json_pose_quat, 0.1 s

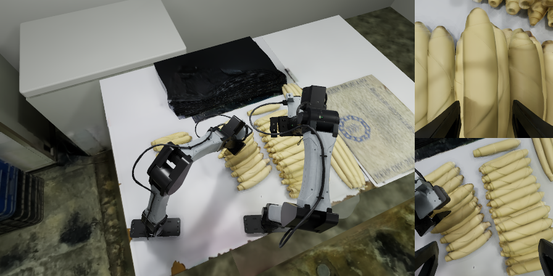R 280 -267 311, 47 2 -88, 4 -100 0, 98. L 340 -127 79, 31 -41 -86, -79 -61 1, 51. Camera -129 26 985, 49 -2 -87, -4 -100 0
{"right": {"position": [0.280, -0.267, 0.311], "rotation": [0.007, -0.970, -0.017, -0.242], "gripper": 0.098}, "left": {"position": [0.340, -0.127, 0.079], "rotation": [0.121, 0.866, -0.422, 0.239], "gripper": 0.051}}

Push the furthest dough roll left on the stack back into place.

{"left": {"position": [0.349, -0.128, 0.069], "rotation": [0.121, 0.864, -0.422, 0.246], "gripper": 0.054}}
